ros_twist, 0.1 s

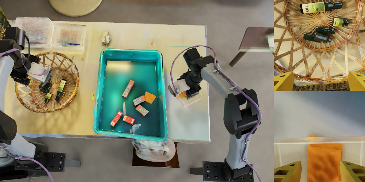R 348 -208 34, -15 21 -96, 86 50 -3, 44. L 340 433 181, 5 4 -100, -96 28 -4, 63. Camera -7 -13 1116, 30 2 -95, 6 -100 0

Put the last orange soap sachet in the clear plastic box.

right_twist: {linear: {x: 0.000, y: 0.002, z: 0.028}, angular: {x: 0.00, y: 0.00, z: 0.00}}
right_gripper: {position: 0.043}
left_twist: {linear: {x: 0.000, y: 0.000, z: 0.000}, angular: {x: 0.00, y: 0.00, z: 0.00}}
left_gripper: {position: 0.063}
